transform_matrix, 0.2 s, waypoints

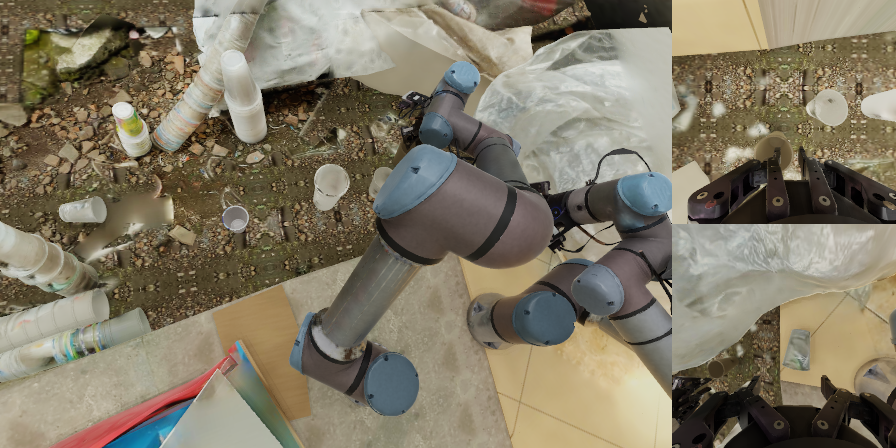R 231 -273 334, 18 6 -98, -98 6 -17, 88. L 555 -171 181, 0 0 -100, 14 99 0, 29. Camera 173 378 1125, 21 -24 -95, -33 -93 16
right matrix: -0.049 -0.983 0.176 0.231 -0.997 0.059 0.056 -0.273 -0.065 -0.172 -0.983 0.334; gripper: 0.088
left matrix: -0.990 0.139 0.004 0.555 0.139 0.990 0.004 -0.171 -0.004 0.004 -1.000 0.181; gripper: 0.029

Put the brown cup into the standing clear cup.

right gripper: 0.087
left matrix: -0.990 0.139 0.004 0.575 0.139 0.990 0.004 -0.206 -0.003 0.004 -1.000 0.175; gripper: 0.031
